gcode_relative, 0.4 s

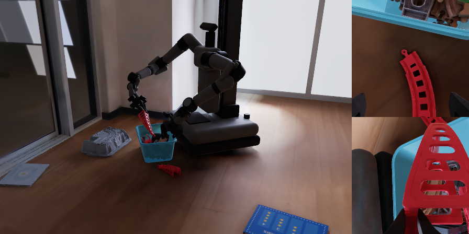R 458 8 282, -36 72 -59, 75 -15 -64, 8. L 393 258 209, 20 -44 -87, -98 -14 -15, 67. Base. Camera 888 1773 908, -32 -88 -34, -94 34 0

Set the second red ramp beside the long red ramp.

T1 G91 G1 X-2.3 Y0.8 Z1.3 A0.3 B16.5 C-7.9 S0.0
T2 G91 G1 X12.8 Y-77.7 Z58.8 A-0.1 B-7.2 C3.1 S69.7
